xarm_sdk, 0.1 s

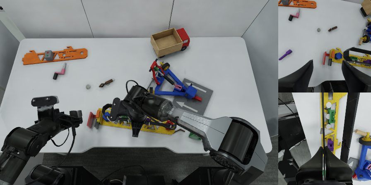R 202 11 131, 1 -2 -100, 99 -13 1, 3. L 202 244 202, 57 -14 -81, 2 -98 19, 59. Camera 2 -3 847, 40 2 -92, 1 -100 -2
right.set_servo_cartesian([202.2, 11.4, 131.2, 179.2, 1.2, 82.4])
right.set_gripper_position(22)
left.set_servo_cartesian([202.2, 243.8, 201.7, 167.0, -33.5, 8.4])
left.set_gripper_position(504)

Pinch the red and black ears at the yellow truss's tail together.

right.set_servo_cartesian([202.2, 11.4, 131.2, 179.2, 1.2, 82.3])
right.set_gripper_position(0)
left.set_servo_cartesian([198.6, 230.9, 163.0, 171.3, -28.6, 2.1])
left.set_gripper_position(497)
